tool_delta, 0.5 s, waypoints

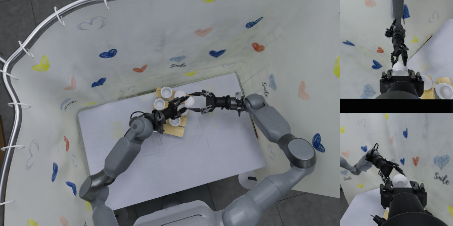R 99 1296 311, -99 12 4, 6 14 99, 74. L 87 1297 309, 76 41 51, 0 78 -63, 61. Camera 1587, 0 98 19, 100 0 0

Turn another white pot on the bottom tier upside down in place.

R499498508501500500479 L498500499500500501489
